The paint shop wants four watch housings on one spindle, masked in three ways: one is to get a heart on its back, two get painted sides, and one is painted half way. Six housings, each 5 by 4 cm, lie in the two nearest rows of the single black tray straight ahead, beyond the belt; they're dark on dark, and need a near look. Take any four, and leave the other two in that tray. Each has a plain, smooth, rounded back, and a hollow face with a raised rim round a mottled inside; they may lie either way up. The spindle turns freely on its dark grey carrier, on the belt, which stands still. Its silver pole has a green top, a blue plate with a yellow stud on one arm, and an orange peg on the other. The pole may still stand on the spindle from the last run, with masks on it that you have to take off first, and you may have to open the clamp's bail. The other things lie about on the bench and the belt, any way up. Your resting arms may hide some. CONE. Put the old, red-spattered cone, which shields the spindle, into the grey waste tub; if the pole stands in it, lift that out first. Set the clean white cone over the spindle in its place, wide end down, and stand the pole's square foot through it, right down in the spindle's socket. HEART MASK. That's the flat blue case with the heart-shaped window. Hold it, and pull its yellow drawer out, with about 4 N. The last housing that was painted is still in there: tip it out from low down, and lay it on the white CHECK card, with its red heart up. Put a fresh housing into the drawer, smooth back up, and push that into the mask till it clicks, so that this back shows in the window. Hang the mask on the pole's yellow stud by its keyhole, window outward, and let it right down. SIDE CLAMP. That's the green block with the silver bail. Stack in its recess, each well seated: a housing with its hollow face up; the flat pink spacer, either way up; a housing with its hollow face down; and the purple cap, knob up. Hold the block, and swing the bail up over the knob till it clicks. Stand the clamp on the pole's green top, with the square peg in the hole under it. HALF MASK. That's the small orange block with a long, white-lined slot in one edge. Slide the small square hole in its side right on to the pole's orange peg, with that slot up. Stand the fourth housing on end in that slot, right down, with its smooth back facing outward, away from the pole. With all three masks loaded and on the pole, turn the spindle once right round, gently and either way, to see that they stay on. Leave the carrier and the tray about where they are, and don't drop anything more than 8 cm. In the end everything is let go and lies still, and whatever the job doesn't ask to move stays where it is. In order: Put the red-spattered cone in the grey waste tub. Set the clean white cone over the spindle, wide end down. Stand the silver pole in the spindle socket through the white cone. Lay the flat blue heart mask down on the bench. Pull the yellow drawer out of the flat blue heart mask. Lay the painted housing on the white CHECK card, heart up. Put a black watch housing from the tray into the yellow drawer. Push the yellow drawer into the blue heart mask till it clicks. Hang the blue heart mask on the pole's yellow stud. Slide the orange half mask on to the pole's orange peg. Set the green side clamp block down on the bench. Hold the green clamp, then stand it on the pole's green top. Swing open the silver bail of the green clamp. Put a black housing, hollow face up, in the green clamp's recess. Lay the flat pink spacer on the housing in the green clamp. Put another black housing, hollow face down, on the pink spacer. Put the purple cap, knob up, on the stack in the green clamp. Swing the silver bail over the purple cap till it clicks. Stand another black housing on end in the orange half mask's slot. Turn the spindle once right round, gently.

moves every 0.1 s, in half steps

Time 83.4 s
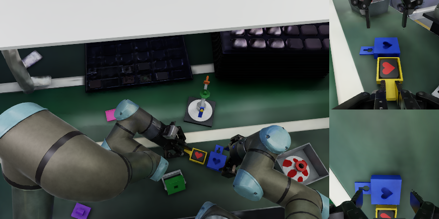C565 R553746317477597508468500405078 L523754327570567476467500405018

L508470497500470498490
L511460493500458498490
L509460493500458498490
L509460493500460498490
L509460493498460498490
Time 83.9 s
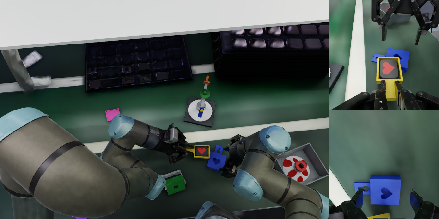C565 R553746317477597508468500405078 L525745326575566498497501400018

L509460493498460498490
L509458493498460498490
L506474497534504502490
L502490498567548509490
L500502500595580516490
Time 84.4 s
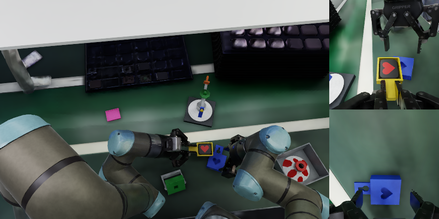C565 R553746317477597508468500405078 L526738325575564514495526404018

L498504498592578518490
L498504498592578518490
L498504498590578518490
L500502500590580518490
L500502500592578518490
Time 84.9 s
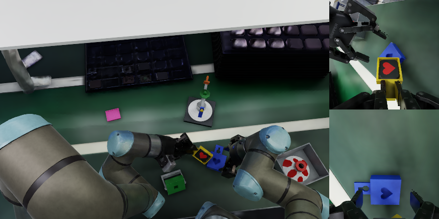C565 R553746317477597508468500405078 L526739325575565514443574465018

L500504500592578518490
L500502498592578518490
L500504498590580518490
L500502498590580518490
L500500500590580518490
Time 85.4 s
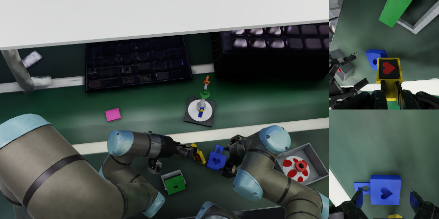C565 R553746317477597508468500405078 L526739325575565514441556558018

L498504500592578518490
L500502500592580518490
L500502500593580516490
L496504498560550506490
L492504499527520491490
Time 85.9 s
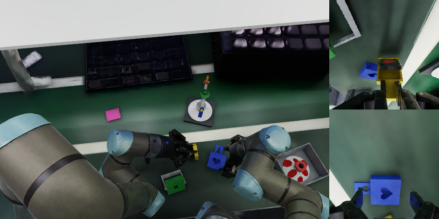C565 R553746317477597508468500405078 L526738325577563514482499598018

L488508496502500484490
L490510497502500486490
L492508497502500488490
L492508497499500490490
L492506499499500492490
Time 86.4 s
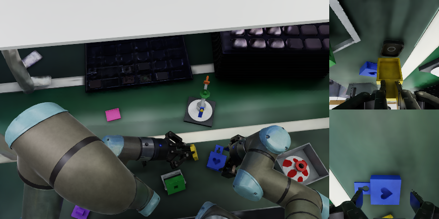C565 R553746317477597508468500405078 L524740324583554515482500598018

L494506499501500492490
L496504499501498492490
L494506497501500492490
L494504497501500494490
L494506497501500494490
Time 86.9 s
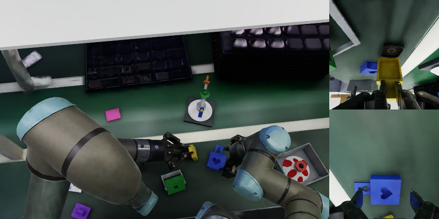C565 R553746317477597508468500405078 L523740324586549516482499598018

L496504499501500492490
L494506499501500492490
L494506499501500492490
L494506497501500494490
L496506498501500494490
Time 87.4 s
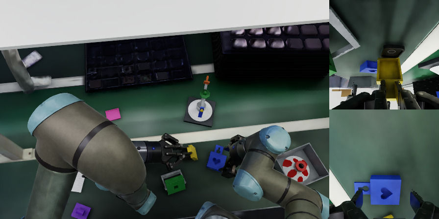C565 R553746317477597508468500405078 L522740324589543516482499598018

L496504499501500492490
L496504499501500494490
L496504499
L498504498
hold
hold
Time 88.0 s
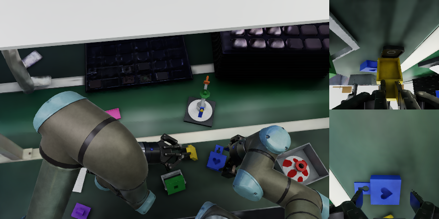C565 R553746317477597508468500405078 L522741324590540516482499598018

hold
L500492500486490500490
L500484500472482500490
L500476500462476499490
L500476500462476499490
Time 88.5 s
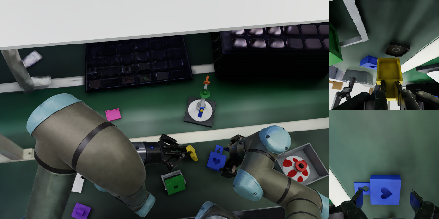C565 R553746317477597508468500405078 L522738324588544519472516595018

L496476499462476499490
L490478499462476499490
L484486500462478497490
L480494499462478499490
L476500499462476499490
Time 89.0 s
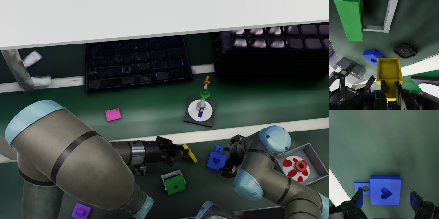C565 R553746317477597508468500405078 L519736324585549521456543579018

L476500499464476499490
L476502499464476499490
L476502499462476499490
L476500499462476499490
L476500499462476499490
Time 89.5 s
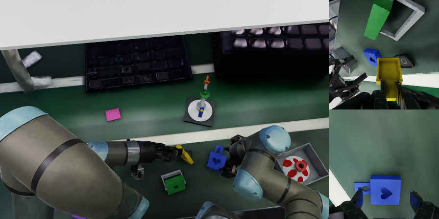C565 R553746317477597508468500405078 L513736323581555521443563553018

L476500499464476499490
L476502499462476499490
L476502499462476499490
L476500499462478499490
L478500499464478499490
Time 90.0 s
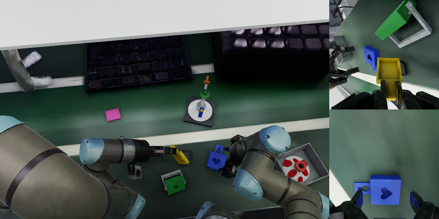C565 R553746317477597508468500405078 L507737323577561518437575520018

L478500499464476499490
L478500499462476499490
L476500497462476499490
L476500499462476499490
L478500499464474499490
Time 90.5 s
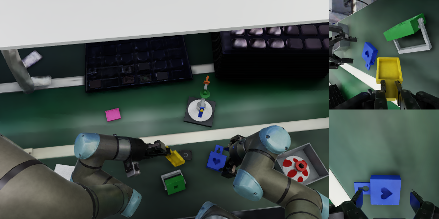C565 R553746317477597508468500405078 L502738322574565513436576485018

L478500499464474497490
L478500499464474497490
L476500499464474497490
L478500499464474499490
L478502499466474500490
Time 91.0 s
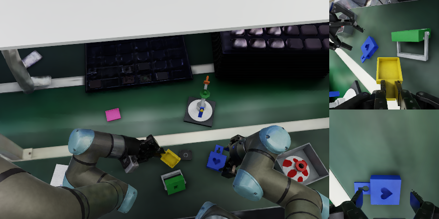C565 R553746317477597508468500405078 L497739322573568509444567451018

L478502499464474499490
L478502499464474499490
L478504499464474497490
L480506499466474498490
L480508499464474497490
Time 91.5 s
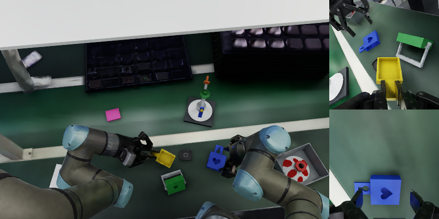C565 R553746317477597508468500405078 L492740321572569505457549424018

L482512500464474499490
L484514500464474499490
L490520499464474499490
L494522499464474499490
L498522500464474499490
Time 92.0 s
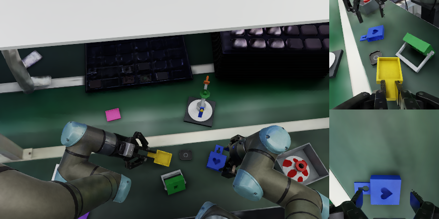C565 R553746317477597508468500405078 L489744321572570499475525406018

L498520502466476500490
L500514502476484499490
L500514500478486499490
L502514500478486499490
L500514500476484499490
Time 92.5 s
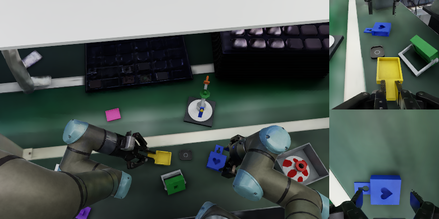C565 R553746317477597508468500405078 L489748321573569495489504401018

L500514502486490498490
L500512500496496499490
L502512502
L500510500
L500510500
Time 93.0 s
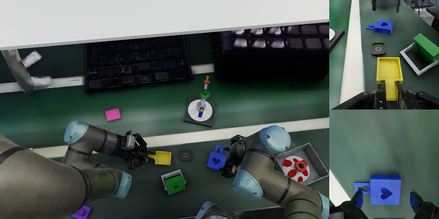C565 R553746317477597508468500405078 L489750321573568495492501400018

L500508500
L500508500
L500508500
L500508500
L500506500
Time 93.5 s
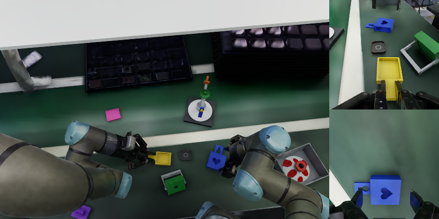C565 R553746317477597508468500405078 L489752321573568495492501400018

L500506500
L500506500
L500506500
L500506500
L500506500
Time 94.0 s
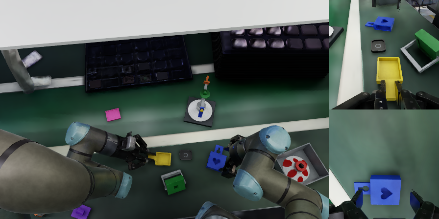C565 R553746317477597508468500405078 L489753321573568495492501400018

L500506500
L500506500
L500506500
L500506500
hold
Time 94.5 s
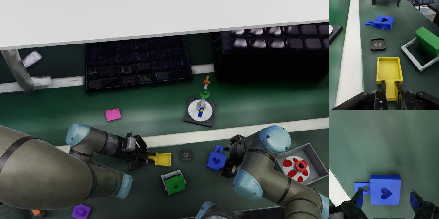C565 R553746317477597508468500405078 L489755321573568495492501400018

hold
hold
hold
L500498500500500500523
L500498500500500500523
L500498500500500500523
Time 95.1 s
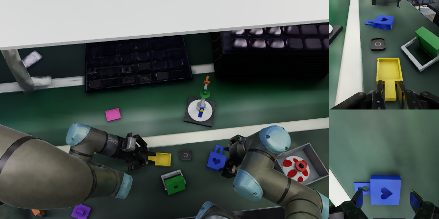C565 R553746317477597508468500405078 L489755321573568495492501400033

L500498500500500500513
L467468502
L435438506
L443444507
L477476503
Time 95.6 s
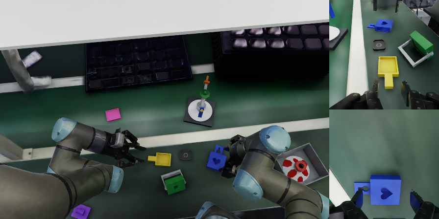C565 R553746317477597508468500405078 L481747322573568495492501400040

hold
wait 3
R493500505500498500500
R474498513500490500500
R448496526500480498500
R419496532501472496500
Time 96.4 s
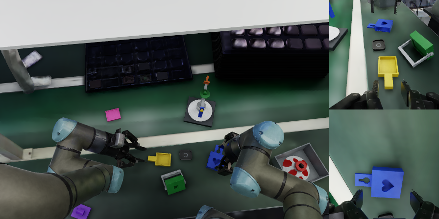C565 R547745320477597506476500403078 L481747321573568495492501400040

R399500535499468496500
R385504529499466496500
R386508523499468496500
R399510513501474496500
R432508507500484498500
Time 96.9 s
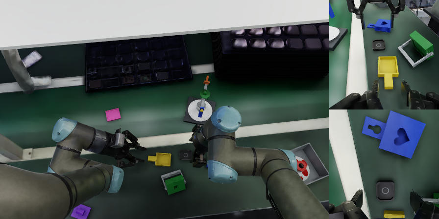C565 R523747325479598500499500400078 L481747321573568495492501400040

R467504502500492500500
R492500501
hold
hold
hold
R502508500500500500476
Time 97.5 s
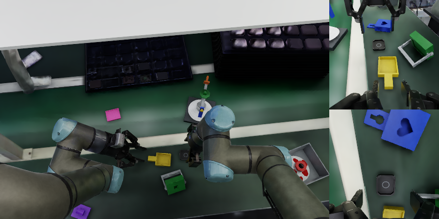C565 R521747325479598500501500400078 L481747321573568495492501400040

R502514500500500500476
R504520501500502500476
R502518498500502500490
R502518498
R502516498
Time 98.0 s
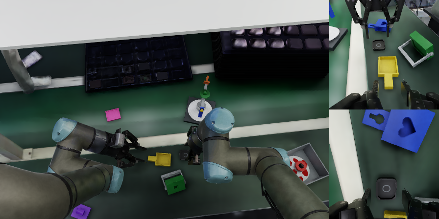C565 R521751326479598500500500400054 L481747321573568495492501400040

R500516498
R500514498
R498512498
R498510498
R498510498
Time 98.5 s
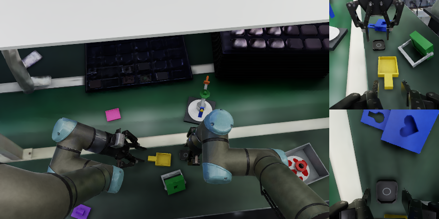C565 R521753326479598500500500400054 L481747321573568495492501400040

R498510498
R498508498
R498508498
R498508498
R498508498
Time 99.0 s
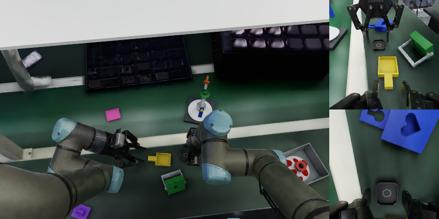C565 R521755326479598500500500400054 L481747321573568495492501400040

R498506498
R498506498
R498506498
R498508498
R498508498
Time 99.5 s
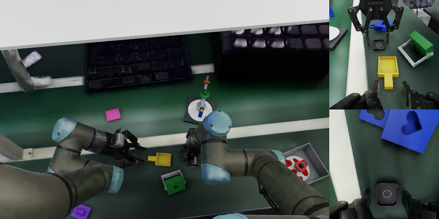C565 R520756326479598500500500400054 L481747321573568495492501400040

R498508498
R498506498
R498506498
R500504498
hold
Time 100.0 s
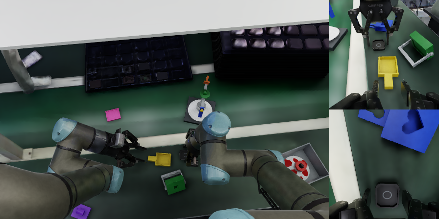C565 R520757326479598500500500400054 L481747321573568495492501400040

hold
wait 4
R500500500500500500478
R500500500500500500478
R500500500500500500478
R500498500500500500492
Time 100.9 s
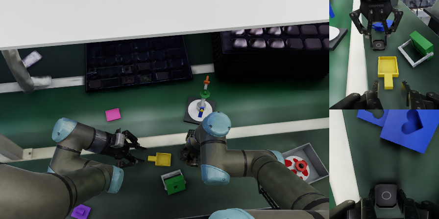C565 R520757325479598500500500400039 L481747321573568495492501400040

R500498500500500500493
R500498500500500500493
R500476500
R500450500
R500430502
R500430502
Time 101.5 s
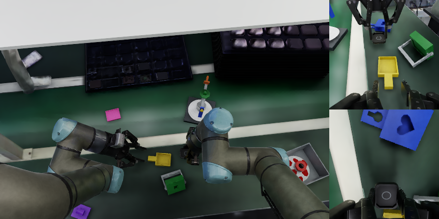C565 R520749325479598500500500400039 L481747321573568495492501400040

R500456502
R500480502
hold
hold
R500460502
R500420500
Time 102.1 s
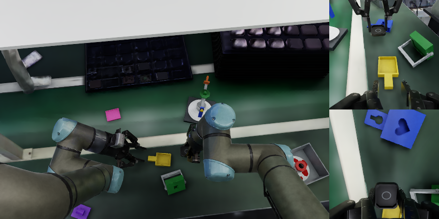C565 R520741325479598500500500400039 L481747321573568495492501400040

R500388500
R498390500
R500430500
R500470500
hold
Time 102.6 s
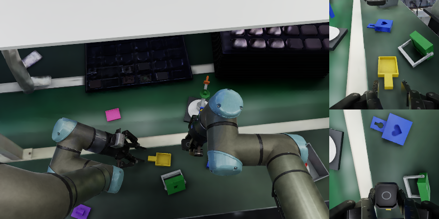C565 R520725325479598500500500400039 L481747321573568495492501400040

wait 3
R499504496492502503490
R499508494483506506490
R499510490472510511490
R500510488464512513490
R500508486457516519490
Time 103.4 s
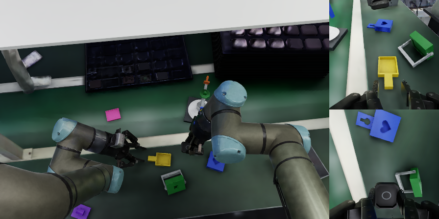C565 R520727323472595483495481402039 L481747321573568495492501400040

R498502488451518522490
R497494490447522523490
R495484493442526525490
R496476499440530526490
R497466510440534530490
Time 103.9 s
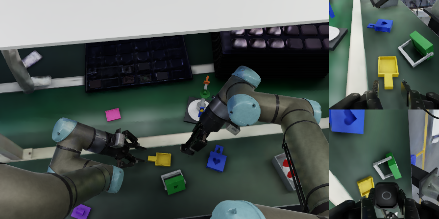C565 R519724321449572454485439422039 L481747321573568495492501400040

R501458520440534530490
R504450531440536530490
R509446541442536531490
R513444552442538529490
R521448559446536527490
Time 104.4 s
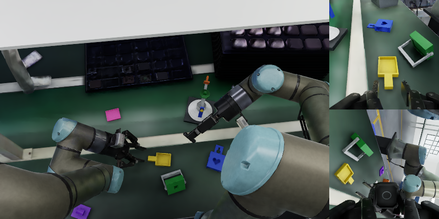C565 R521712329421532448487408463039 L481747321573568495492501400040

R524452564451534524490
R528458562457530523490
R528464560461526519490
R528472552468520516490
R521480539476516511490
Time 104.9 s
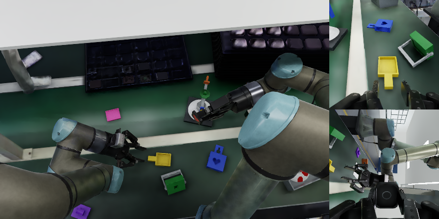C565 R527704342408504460498400495039 L481747321573568495492501400040

R513488524485510506490
R507496511494504503490
R501500504
hold
hold
